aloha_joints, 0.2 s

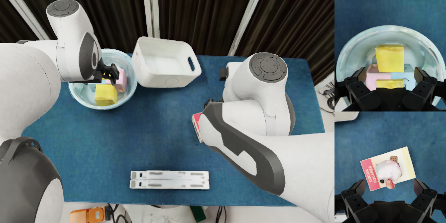R joints -8 -1 19 -143 -1 150 -37, 489 -155 166, 13 1 -99, 8 -100 0, 85. L joints -23 18 25 -122 -11 137 139, 571 272 139, -1 1 -100, -9 100 1, 85. Camera 186 7 859, 38 3 -92, 9 -100 1
[-0.400, 0.312, 0.442, -2.129, -0.184, 2.399, 2.429, 1.00, -0.142, -0.011, 0.338, -2.501, -0.022, 2.621, -0.653, 1.00]

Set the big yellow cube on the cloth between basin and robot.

[-0.394, 0.322, 0.435, -2.143, -0.203, 2.422, 2.435, 1.00, -0.142, -0.011, 0.338, -2.501, -0.022, 2.621, -0.653, 1.00]
